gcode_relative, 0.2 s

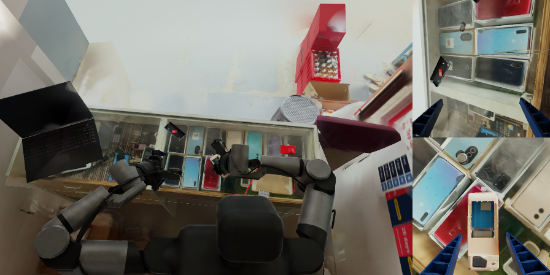R 398 12 44, 29 21 -93, 59 -81 0, 59. L 356 267 138, 46 -26 -85, -87 2 -49, 101. Camera 0 56 1172, 43 3 -90, 2 -100 -2

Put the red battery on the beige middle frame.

T1 G91 G1 X7.8 Y-24.4 Z15.5 A-0.9 B0.4 C3.4 S60.1
T2 G91 G1 X0.0 Y0.0 Z0.0 A0.0 B0.0 C0.0 S101.0
